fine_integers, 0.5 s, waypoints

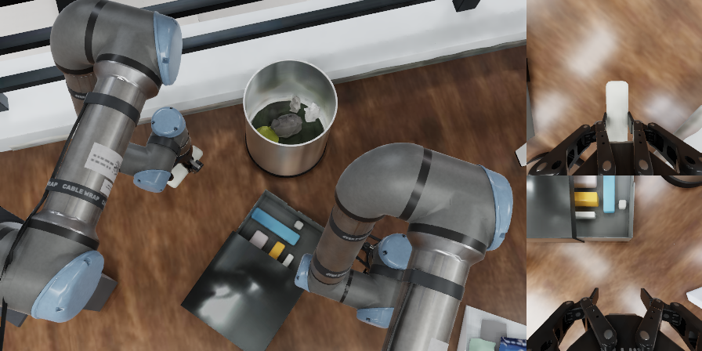R 405 -345 124, 0 0 -100, 100 -8 0, 84. L 417 240 64, -3 -1 -100, 11 99 -1, 42. Camera 121 -185 1597, 24 13 -96, 49 -87 0
40474,-34522,12431,-23104,-21270,-6,8388,41749,24001,6365,-1745,-31065,181,4196

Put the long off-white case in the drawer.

40439,-34592,12460,-23112,-21256,25,8438,43002,3611,9962,-15529,-27188,106,164
